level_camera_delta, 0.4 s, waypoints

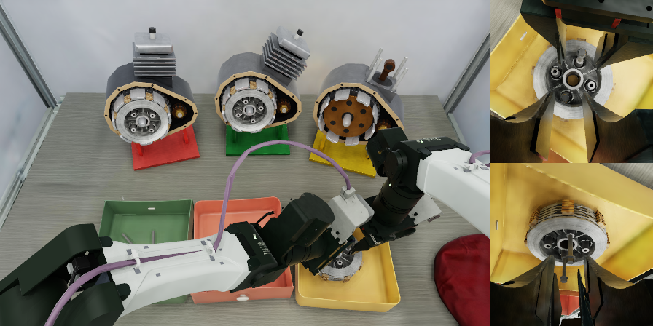R 217 632 287, -4 100 -1, 33 0 -94, 32. L 163 629 275, 71 58 40, 49 0 -87, 31. Camera 709, 0 80 60, 100 0 0

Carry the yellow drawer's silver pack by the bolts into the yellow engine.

R498508500501499500501 L502507506498499499501
